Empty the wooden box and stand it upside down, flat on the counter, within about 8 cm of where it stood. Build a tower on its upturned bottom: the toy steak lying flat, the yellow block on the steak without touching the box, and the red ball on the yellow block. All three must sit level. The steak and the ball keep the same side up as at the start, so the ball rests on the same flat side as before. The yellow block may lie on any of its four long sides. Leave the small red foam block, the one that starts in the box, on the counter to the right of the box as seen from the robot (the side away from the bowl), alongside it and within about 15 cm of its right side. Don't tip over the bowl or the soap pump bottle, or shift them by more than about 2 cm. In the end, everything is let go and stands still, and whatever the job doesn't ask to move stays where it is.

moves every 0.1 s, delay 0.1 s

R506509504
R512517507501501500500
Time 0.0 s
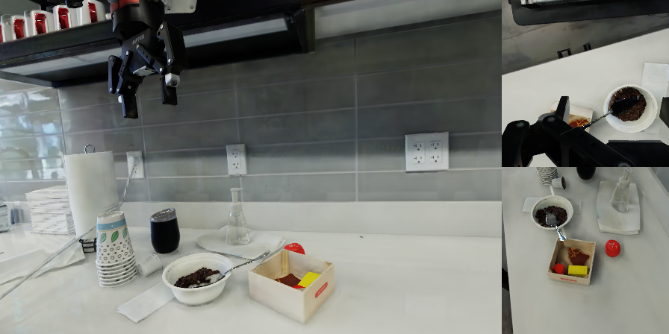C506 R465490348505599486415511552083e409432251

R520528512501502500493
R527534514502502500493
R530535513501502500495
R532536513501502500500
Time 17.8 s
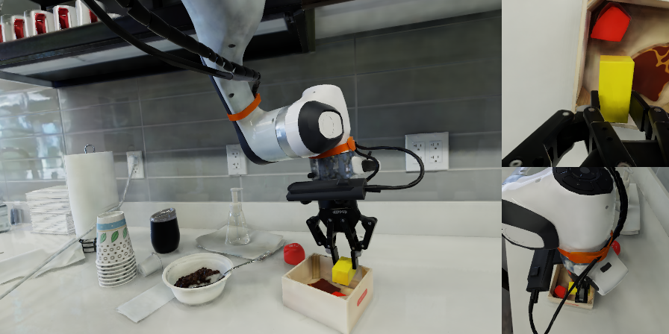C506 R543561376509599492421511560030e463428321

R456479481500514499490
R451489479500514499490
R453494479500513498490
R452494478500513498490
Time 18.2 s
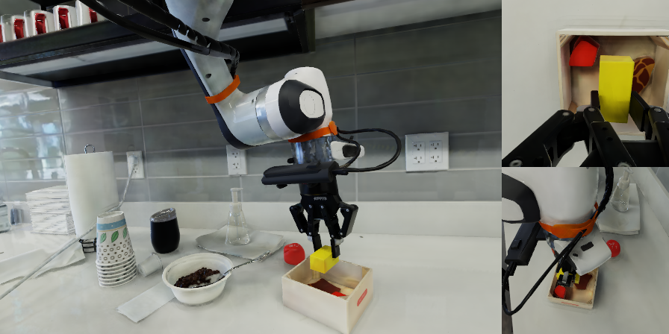C506 R531558373507599490429512570030e456423315

R452493478501513498490
R452493479501513498490
R451495479502513498490
R449497479502514498490
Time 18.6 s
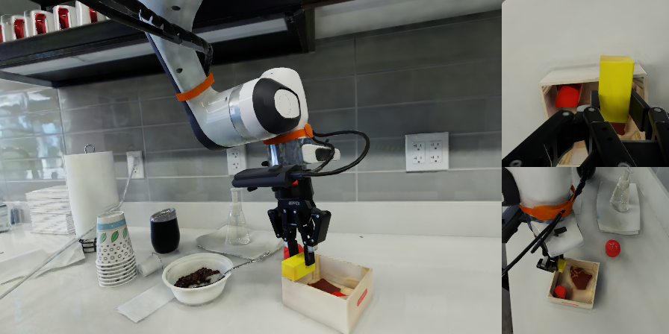C506 R516558367505599488440513579030e449419308

R450498481502514497490
R452505482502513497490
R454511484503513497490
R463512488503511497490
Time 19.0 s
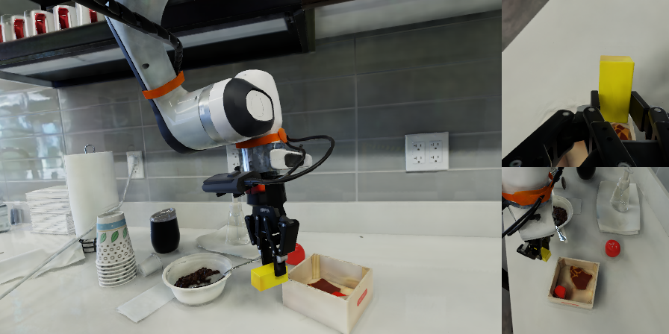C506 R504560362504599486450514585030e445418303

R473518491503508497490
R481522495503505497490
R489517498503503497490
R494520500503502497490
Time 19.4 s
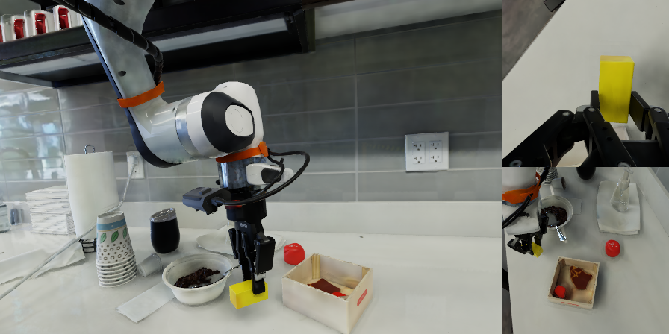C506 R497565359503599487455514588030e444417303

R497521502503501498490
R499521503502501498490
R500518503
R500516503
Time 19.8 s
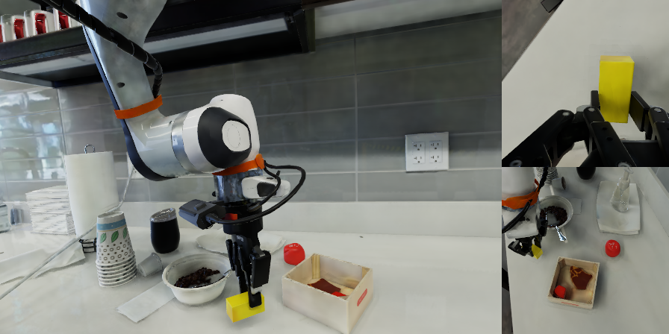C506 R496570359503599487456513589030e447418306

R501513503502501498490
R501512503502501498490
R501512503502500498490
R501512503502500498490
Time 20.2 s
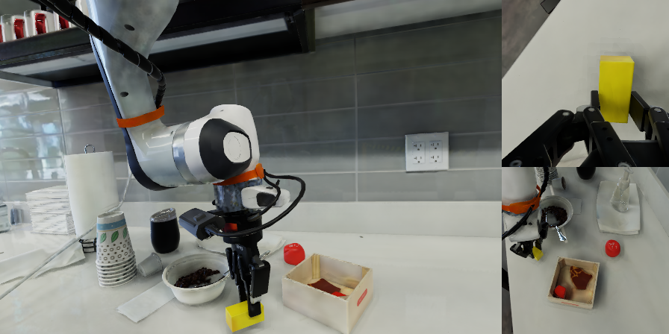C506 R496574359503599487456513589030e449419309

R501512503503501498490
R502509503503501498490
R502506503502501498490
R502503502502501498490
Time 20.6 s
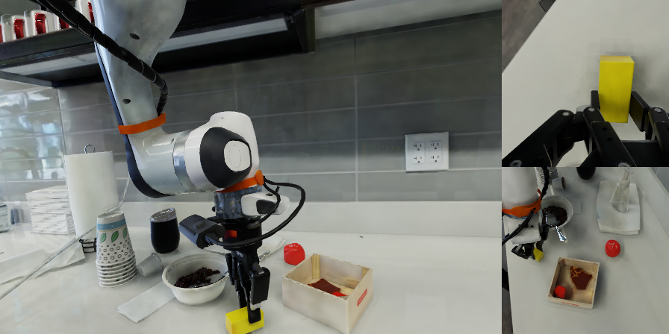C506 R495577359503599487456513589030e450420312

R502501503502501498490
R503501503502500498490
R503501503502500498490
R502501502
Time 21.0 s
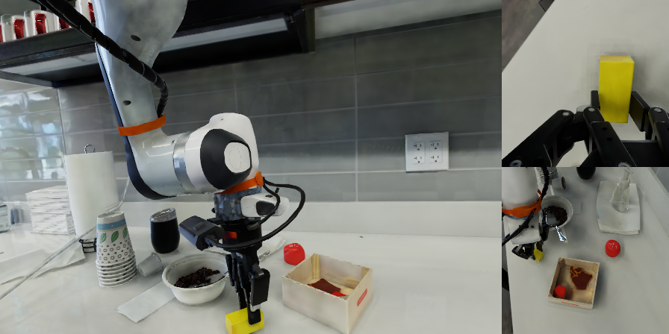C506 R496577359504599487456513589030e450420312

hold
hold
hold
R500500498
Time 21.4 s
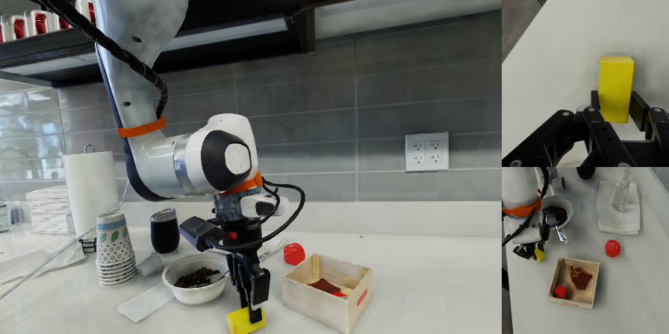C506 R496577360505599488456513589030e451420312

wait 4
R500501500
R500504500
R500504500501500500516
R500504500500500500516
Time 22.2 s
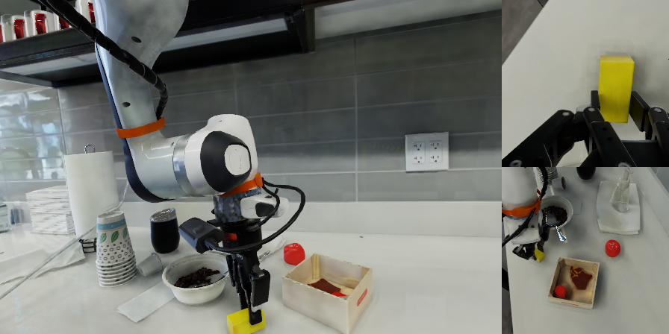C506 R496577360505599489456512589030e451420312

R500503499500500500516
R501502500500500500509
hold
hold
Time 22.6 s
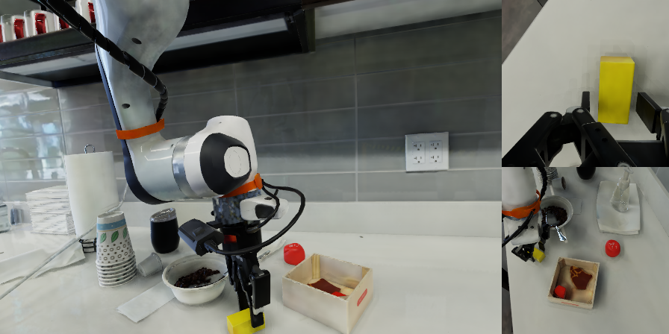C506 R496578360505599489456512589046e451421313

hold
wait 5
R498487499
R497475497
R498456498500498500500
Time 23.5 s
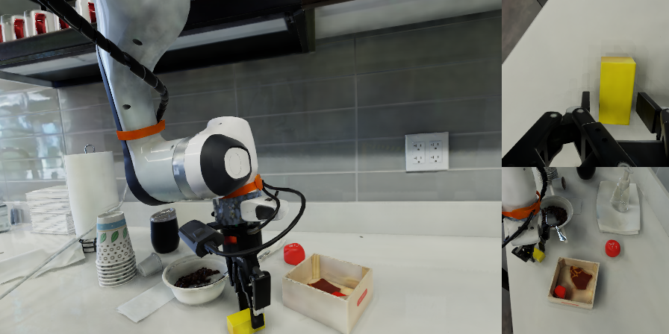C506 R496577360506599489457512589046e449420310

R498440498500496501500
R505431507501492502500
R512430517503489503500
R517443525503488504489
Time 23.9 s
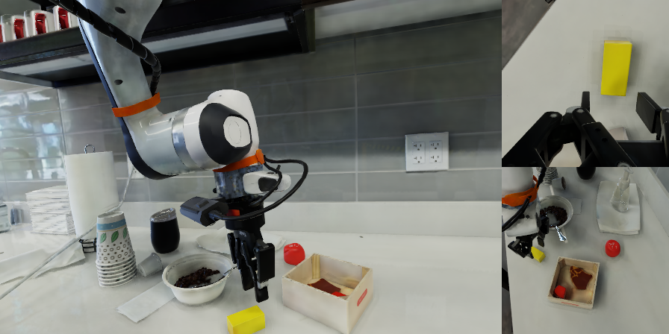C506 R500562362507599491452512587046e444417302

R520459529503488505489
R520473530502489506492
R521485533501489506500
R523494537500489506500
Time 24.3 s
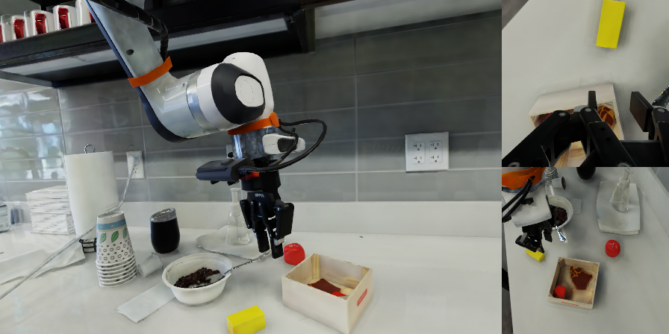C506 R509551369508600496443508582035e443417299

R524500540500489506500
R517503533499492506500
R517508533499492506500
R518511534500491506500
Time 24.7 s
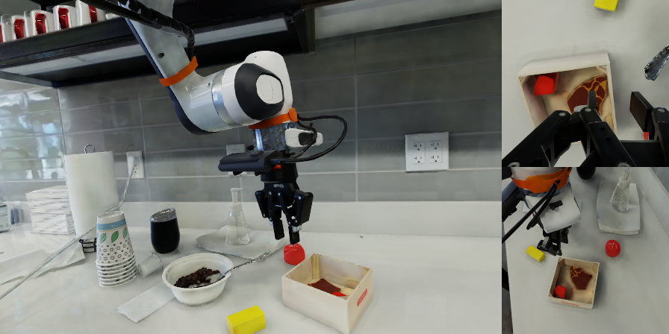C506 R518551379506600497436506577035e449419308

R520513536500490506500
R515510529500492506500
R512514526500492506500
R508516522500493505500
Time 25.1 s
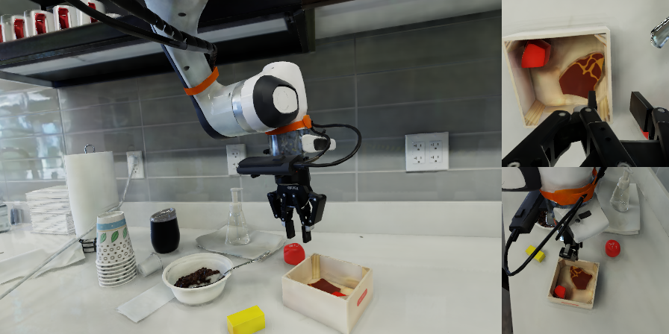C506 R524555386505600498431504572035e454422316

R507516520501493505500
R506514518501494505500
R505512517501495504500
R503509515502496504500
